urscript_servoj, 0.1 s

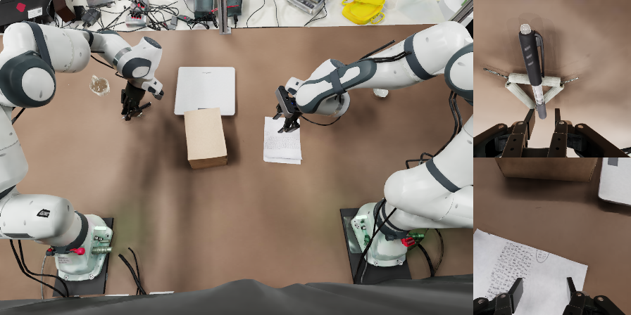R joints -19 29 48 -139 18 165 -98, 408 -204 40, -9 44 -89, 98 22 1, 61. L joints -3 40 -20 -104 34 104 15, 487 436 27, -35 51 -78, -84 -54 3, 31. Camera -150 -2 1039, 38 -2 -92, -4 -100 1
servoj([-0.3248, 0.5108, 0.8401, -2.4329, 0.3192, 2.8875, -1.7021]) # right
rq_move(78) # right
servoj([-0.0609, 0.6985, -0.3435, -1.8076, 0.5892, 1.8068, 0.2695]) # left
rq_move(165) # left

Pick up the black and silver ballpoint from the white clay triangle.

rq_move(79) # right
servoj([-0.0648, 0.6946, -0.3359, -1.8168, 0.5994, 1.8245, 0.2480]) # left
rq_move(164) # left
